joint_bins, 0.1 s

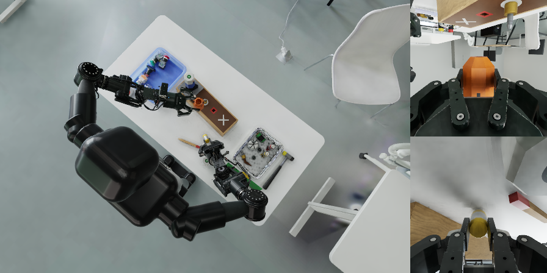R joints 62 -32 -26 96 -107 -5 -12, 309 -82 40, 34 60 -72, -87 49 0, 25. L joints -51 39 3 -96 111 23 3, 396 52 188, 57 -79 -24, 81 58 0, 49. Camera 143 -203 1316, 14 11 -98, 65 -76 0

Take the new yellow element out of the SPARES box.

127 128 127 127 127 127 128 0 128 128 128 128 128 128 128 17
